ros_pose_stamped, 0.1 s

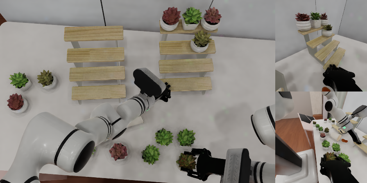R 187 -171 98, 18 68 -71, 96 -27 -2, 42. L 453 -124 55, 55 -54 -64, -70 -71 0, 7. Camera 150 -3 850, 34 -2 -94, -1 -100 2
right_pose: {position: {x: 0.1867, y: -0.1715, z: 0.0982}, orientation: {x: -0.738, y: -0.557, z: -0.299, w: 0.237}}
right_gripper: {position: 0.0425}
left_pose: {position: {x: 0.4530, y: -0.1240, z: 0.0555}, orientation: {x: 0.837, y: -0.346, z: 0.393, w: 0.160}}
left_gripper: {position: 0.0065}

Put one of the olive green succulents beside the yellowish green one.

right_pose: {position: {x: 0.2238, y: -0.1651, z: 0.1535}, orientation: {x: -0.756, y: -0.531, z: -0.311, w: 0.224}}
right_gripper: {position: 0.0000}
left_pose: {position: {x: 0.4478, y: -0.1208, z: 0.0487}, orientation: {x: 0.841, y: -0.347, z: 0.384, w: 0.157}}
left_gripper: {position: 0.0069}
